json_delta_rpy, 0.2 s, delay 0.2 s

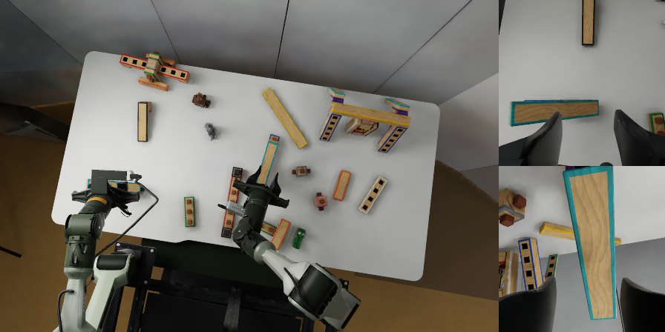R 319 -53 137, 81 -11 -58, 21 97 11, 47. L 215 341 228, 45 11 -89, 17 -99 -4, 46. Camera 210 -23 1295, 11 2 -99, 18 -98 0

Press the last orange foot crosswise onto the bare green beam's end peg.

{"right": {"position": {"x": 6.2, "y": -11.5, "z": 5.9}, "rotation": {"roll": 5.7, "pitch": 1.1, "yaw": -5.4}, "grip": 0.48}}
